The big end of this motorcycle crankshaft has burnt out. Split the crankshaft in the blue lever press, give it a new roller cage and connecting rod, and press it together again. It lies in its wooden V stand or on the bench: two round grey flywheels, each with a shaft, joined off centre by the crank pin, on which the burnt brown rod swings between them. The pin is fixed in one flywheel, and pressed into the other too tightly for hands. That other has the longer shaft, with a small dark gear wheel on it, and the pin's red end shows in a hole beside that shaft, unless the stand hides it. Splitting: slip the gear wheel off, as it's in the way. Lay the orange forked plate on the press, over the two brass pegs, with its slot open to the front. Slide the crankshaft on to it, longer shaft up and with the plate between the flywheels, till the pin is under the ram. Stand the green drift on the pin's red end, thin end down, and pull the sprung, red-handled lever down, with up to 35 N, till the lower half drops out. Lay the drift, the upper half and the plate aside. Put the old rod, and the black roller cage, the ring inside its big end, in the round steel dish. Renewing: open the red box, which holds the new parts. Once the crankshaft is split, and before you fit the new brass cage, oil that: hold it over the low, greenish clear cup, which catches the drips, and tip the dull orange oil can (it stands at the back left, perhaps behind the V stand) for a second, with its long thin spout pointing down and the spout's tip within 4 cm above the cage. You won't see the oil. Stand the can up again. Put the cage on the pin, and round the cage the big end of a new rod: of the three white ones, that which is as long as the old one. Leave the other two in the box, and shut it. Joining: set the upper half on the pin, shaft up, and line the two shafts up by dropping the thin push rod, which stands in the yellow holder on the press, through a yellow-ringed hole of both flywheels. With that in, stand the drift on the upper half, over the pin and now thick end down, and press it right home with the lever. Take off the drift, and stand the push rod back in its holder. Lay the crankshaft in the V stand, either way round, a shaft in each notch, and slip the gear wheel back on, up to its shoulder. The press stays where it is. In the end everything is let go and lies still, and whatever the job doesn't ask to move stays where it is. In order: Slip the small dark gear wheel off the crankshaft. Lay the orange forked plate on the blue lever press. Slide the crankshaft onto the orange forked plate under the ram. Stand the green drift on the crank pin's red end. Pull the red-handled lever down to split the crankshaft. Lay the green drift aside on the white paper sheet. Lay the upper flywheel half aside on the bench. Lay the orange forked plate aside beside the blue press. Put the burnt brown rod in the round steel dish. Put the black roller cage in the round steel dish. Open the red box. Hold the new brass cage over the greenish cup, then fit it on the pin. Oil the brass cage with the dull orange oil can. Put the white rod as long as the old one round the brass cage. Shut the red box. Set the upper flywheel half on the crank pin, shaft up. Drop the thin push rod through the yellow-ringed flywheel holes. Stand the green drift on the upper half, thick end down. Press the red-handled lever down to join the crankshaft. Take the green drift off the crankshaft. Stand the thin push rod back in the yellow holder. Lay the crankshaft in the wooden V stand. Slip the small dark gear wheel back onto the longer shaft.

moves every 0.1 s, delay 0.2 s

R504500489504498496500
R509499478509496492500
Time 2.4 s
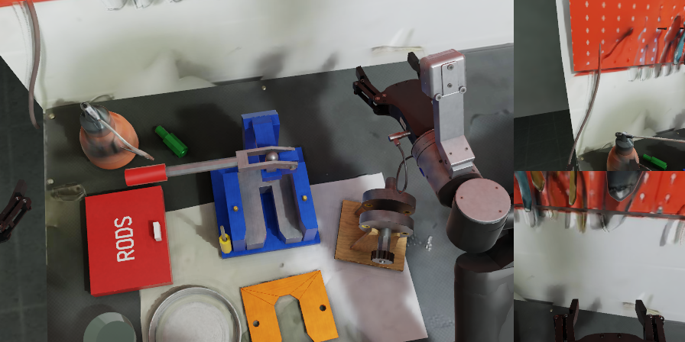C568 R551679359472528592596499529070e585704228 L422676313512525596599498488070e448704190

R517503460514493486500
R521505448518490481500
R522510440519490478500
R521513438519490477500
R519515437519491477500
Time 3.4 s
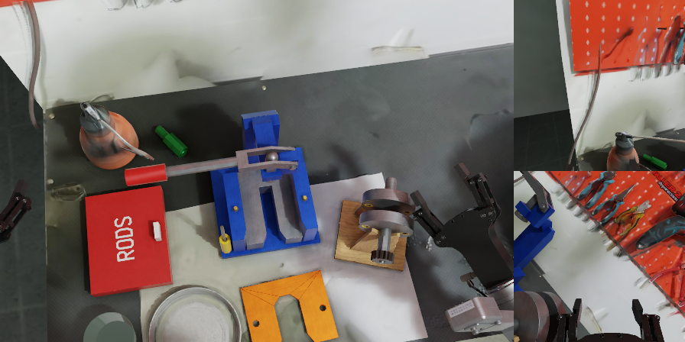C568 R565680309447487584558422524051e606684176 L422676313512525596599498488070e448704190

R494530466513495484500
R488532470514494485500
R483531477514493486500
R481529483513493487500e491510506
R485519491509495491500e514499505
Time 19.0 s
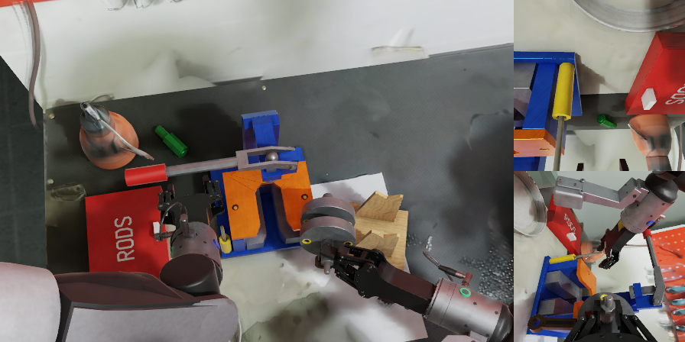C568 R525691291411521540496408540016e625680198 L478708324484566573402500478045e433607258

R483490491478492499490 L492528526e494533507
R486493495477494498490 L493524523e491534505
R488497499477495498490 L492523520497498499500
R490500503478495499490 L495519518497499499500
R491501507477496499490 L497516518e497523502
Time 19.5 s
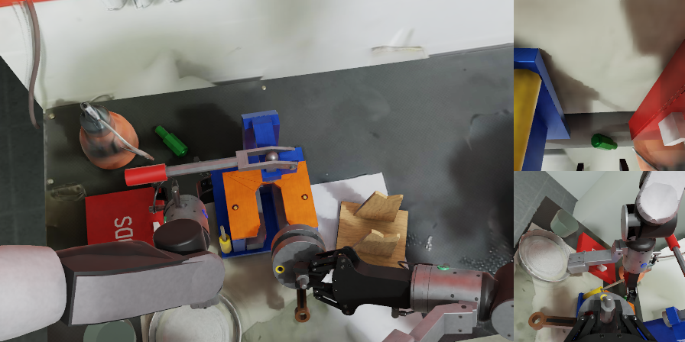C568 R518691285408538514486437576016e631676216 L474720337484568572402500478045e430621262

R491503511476499499490 L499510509e494520499
R490504512476500500490 L498506500
R491507514476501501490 L500502498
R492508517476502501490
R493506515481502501490e490502523 Le494508497
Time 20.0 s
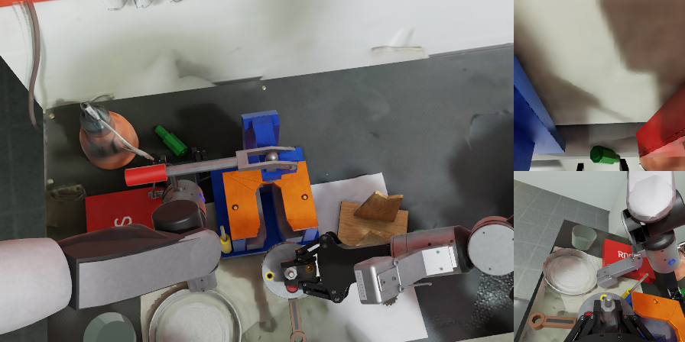C568 R515697288410543492482479596016e626680232 L474724342484568571402500478045e429628262

R494503513487502502490e495497518 Le493509497
R498500508494501501490 L500502499
R499497504
R498494500
R498495500
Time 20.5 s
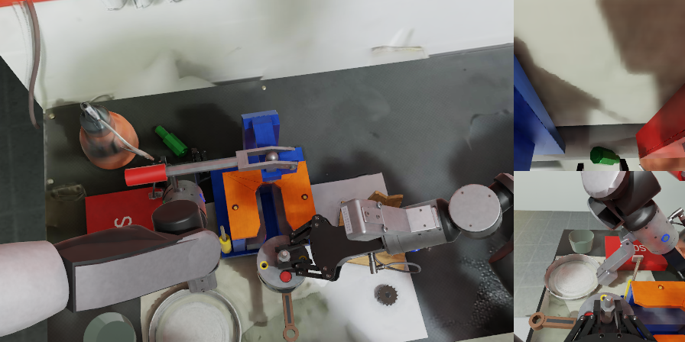C568 R513700293410540486485500599016e622681239 L473724342484568571403500478045e428630261

R498495500
R498495500
R498495500
R498497500
R499498500
hold
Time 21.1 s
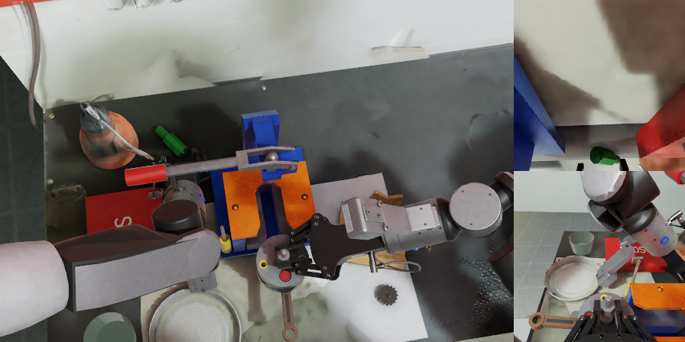C568 R513699293409540486485500599016e622681240 L473724342484569571403500478045e428630261

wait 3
R498498505
R497497510500499500490
R497498514
R498499515e499493516
R497500521e497491520
R498501528
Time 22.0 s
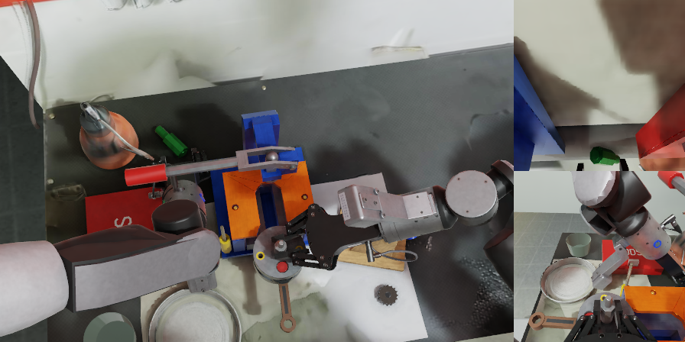C568 R511698297409539485484500599016e619681244 L473724342484569571403500478045e428630261

R497500531
R495498528
R496499526e491492521
R496499523e493489521
R498500523
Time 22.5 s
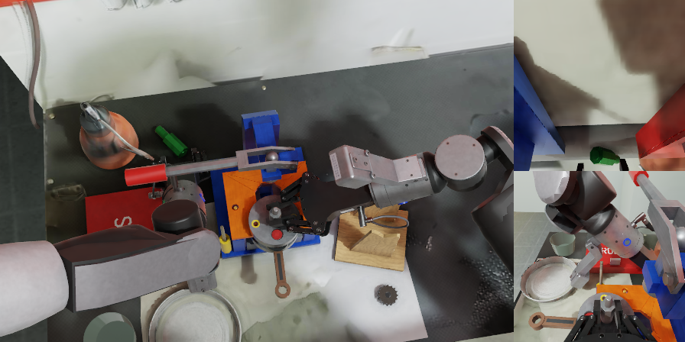C568 R509699310409539485484500599016e614679254 L473724342484569571403500478045e428630261

R497499523
R496500522
R496500521e492489518
R497500517e496487515
R500500514
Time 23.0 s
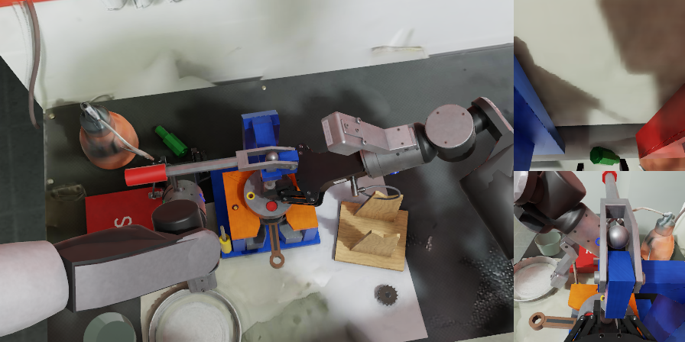C568 R507699320409539485484501599016e610676261 L473724342484569571403500478045e428630261

R500502509
R499503505
R500503503e501494504
R501503502e502494503
R502503502
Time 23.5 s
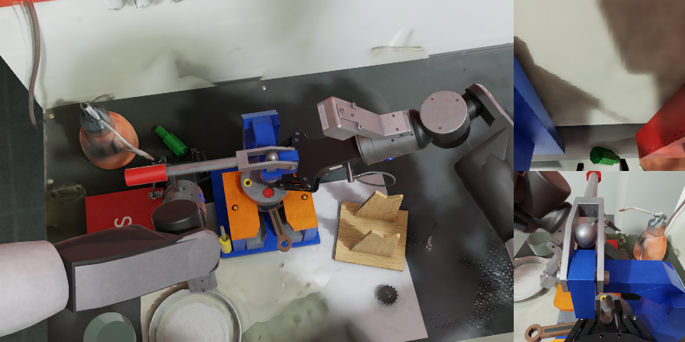C568 R507699324409539485484500599016e608674265 L473724342484569571403500478045e428630261

R502503502
R502503501
R502503501
R502503501
R502503501
R502503501
R502503501
R502502501
R502502501
R502502501
R502502501 L498503506
R502502501 L496507512
R501502501 L496508514
R501502501 L498508512
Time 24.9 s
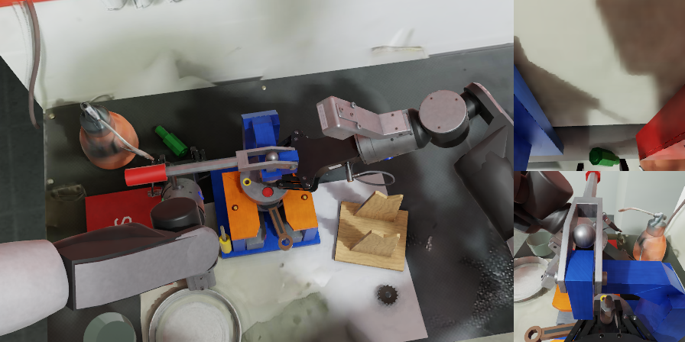C568 R507699324409539485484500599016e608672266 L472725344484569571403500478045e428631262

R501502500 L499507512e502511501
L499506512e502512501
L499504506500499499465
L500501502500499499465
L502500501500500500477
